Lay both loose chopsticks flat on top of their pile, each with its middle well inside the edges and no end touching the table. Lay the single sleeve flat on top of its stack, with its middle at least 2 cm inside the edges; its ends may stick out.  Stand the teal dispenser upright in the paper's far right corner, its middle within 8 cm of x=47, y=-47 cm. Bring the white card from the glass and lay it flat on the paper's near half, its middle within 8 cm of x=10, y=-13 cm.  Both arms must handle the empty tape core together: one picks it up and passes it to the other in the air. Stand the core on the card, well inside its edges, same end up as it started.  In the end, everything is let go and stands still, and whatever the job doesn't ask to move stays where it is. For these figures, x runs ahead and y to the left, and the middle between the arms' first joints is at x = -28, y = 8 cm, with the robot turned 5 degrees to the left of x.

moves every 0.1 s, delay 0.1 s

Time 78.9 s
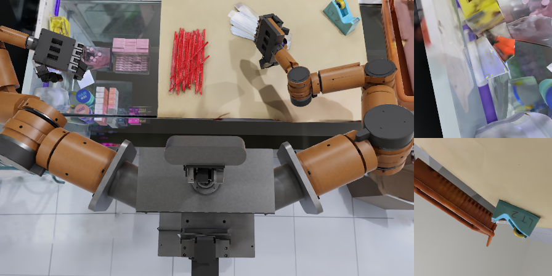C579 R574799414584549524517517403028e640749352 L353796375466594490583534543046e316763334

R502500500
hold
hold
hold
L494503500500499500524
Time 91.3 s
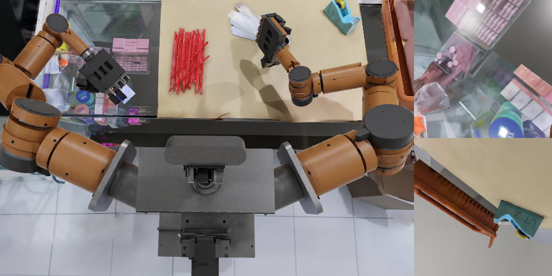C579 R576799414584549522516518403028e641749351 L388811363466594510593535490069e325748350

L515500491
L513500493
L507500496
hold
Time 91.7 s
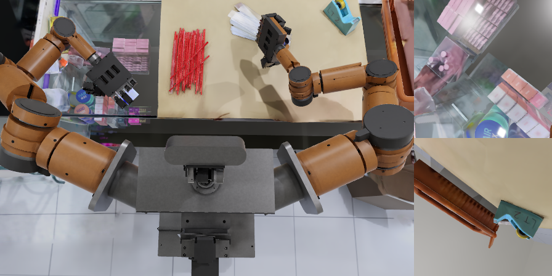C579 R576799414584549522516518403028e641749351 L394811360466594510593535490069e326750350

hold
hold
L498494502
L495487503
L482490517501507500500
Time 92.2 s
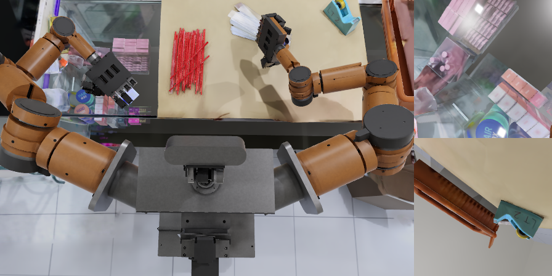C579 R576799414584549522516518403028e641749351 L393810360466594510593535489071e326749350

L470495530501513500500
L471496532500513500500
L472498532500513500500
L488504518499507500500
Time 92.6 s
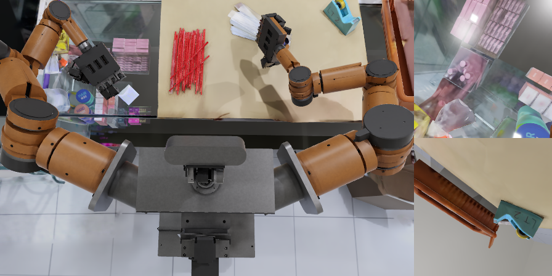C579 R576799414584549522516518403028e641749351 L382808370469594516590535474070e334746357

L503510503
L507509497
L510504494e498498499
L513502492e496497499
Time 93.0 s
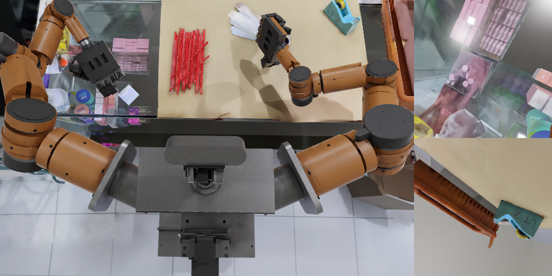C579 R576799414584549522516518403028e641749351 L381811374470594517589534469069e342746360

L513501492
L515501490
L518501489
L518501489
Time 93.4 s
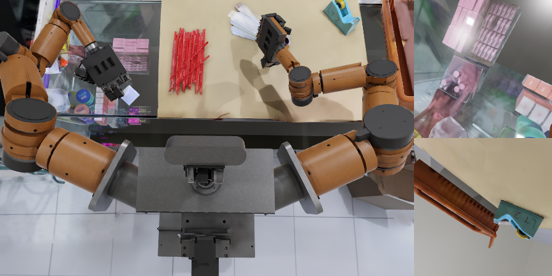C579 R576799414584549522516518403028e641749351 L387811370469594517589535469069e341746359

L518500489
L518500489
L519500489
L519500489
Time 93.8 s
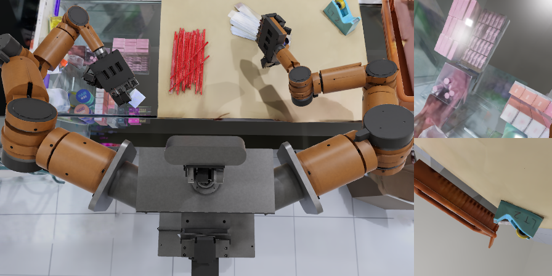C579 R576799414584549522516518403028e641749351 L395811365469594517589535469069e341748358

L518501489
L518501489
L518500489
L516500491
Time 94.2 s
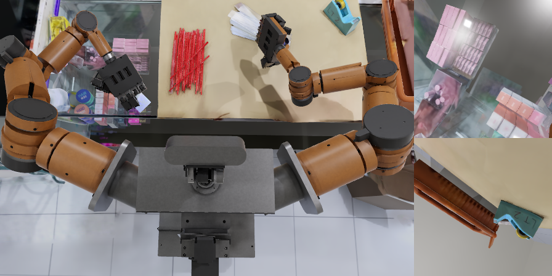C579 R576799414584549522516518403028e641749351 L404811360469594517589535469069e343751358

L513500492
L507500496
hold
hold
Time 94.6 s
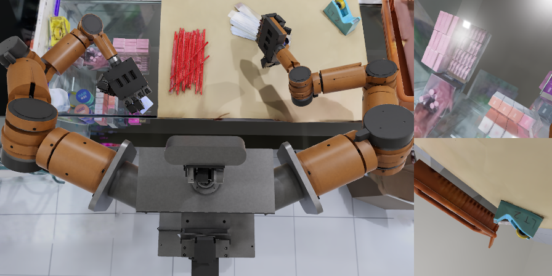C579 R576799414584549522516518403028e641749351 L408811357470594517589534469069e344752358

hold
L498493500
L496486501
L480490510501504500500
L465494517501508500500
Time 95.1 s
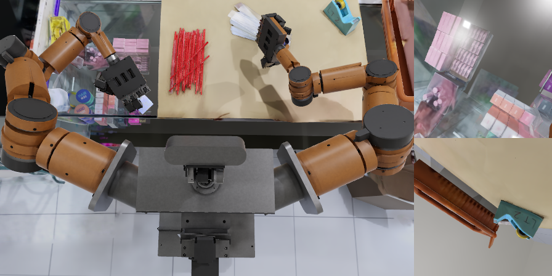C579 R576799414584549522516518403028e641749351 L405808358470594518588534467071e343750358

L470501514500506500500
L477507511500505500500
L493508504
L508507498
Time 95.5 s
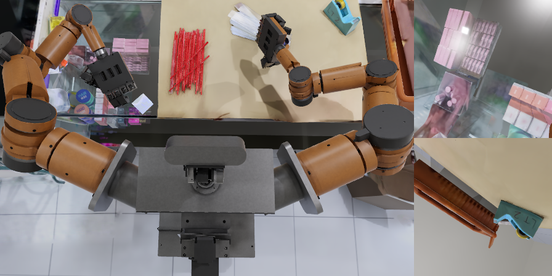C579 R576799414584549522516518403028e641749351 L394809364472594521585534459070e343747360

L511505496
L512504495500499500500
L514502491500493500500
L516501488500489500500
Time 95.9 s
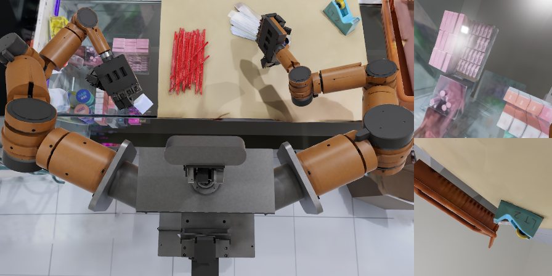C579 R576799414584549522516518403028e641749351 L399811361471594520586534462070e344749359

L515501487500489500500
L515500487500488500500
L516501487500488500500
L516501488500488500500
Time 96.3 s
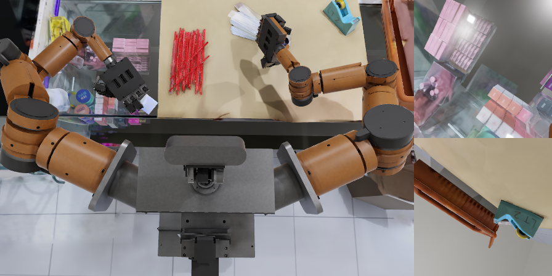C579 R576799414584549522516518403028e641749351 L405811356468594515591535477070e337751355

L516501489500488500500
L517501489500488500500
L517500489500488500500
L517500489500489500500
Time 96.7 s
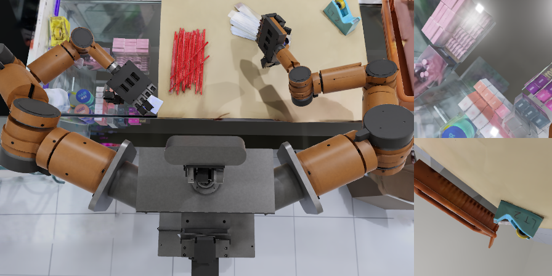C579 R576799414584549522516518403028e641749351 L414811351466594507594535498069e330752351

L515501491500491499500
L512501494500492499500
L505500497500496500500
L500500499
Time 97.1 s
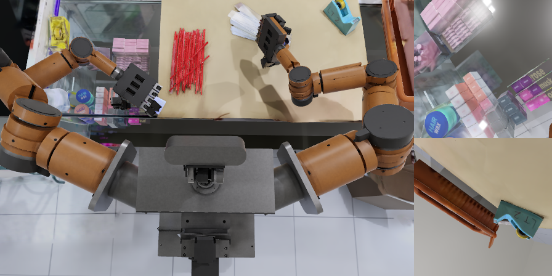C579 R576799414584549522516518403028e641749351 L420811347466594502594534510070e326753348

hold
hold
L498494501
L496488502
L487490512500510500500
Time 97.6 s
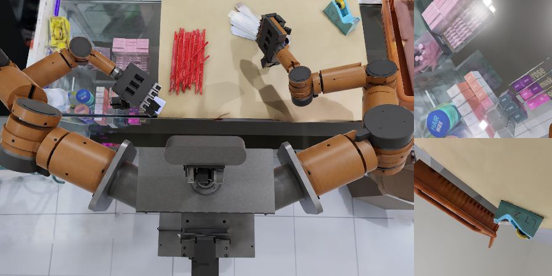C579 R576799414584549522516518403028e641749351 L420809347466594502594534510070e327752349

L479494522500520500500
L480496526500523500500
L479498527501524500500
L488503520500517500500
